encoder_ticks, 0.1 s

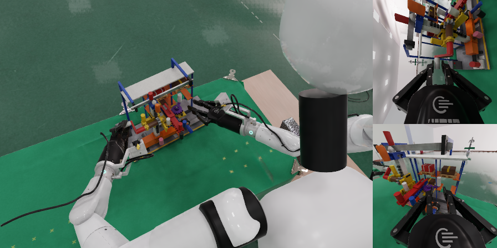R joints 54 -63 -83 71 -85 35 45, 577 -5 191, 86 47 -22, 48 -88 -1, 32. L joints -40 47 15 -51 44 45 90, 578 270 216, 81 -48 -33, -40 -5 -91, 25. Camera -133 351 1196, 52 -24 -82, -42 -91 0
2659,1326,1100,2851,1080,2441,2561,32,1595,2587,2218,1469,2551,2558,3068,25

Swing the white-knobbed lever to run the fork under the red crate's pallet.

2670,1304,1100,2820,1071,2445,2570,32,1595,2587,2218,1469,2551,2558,3068,25
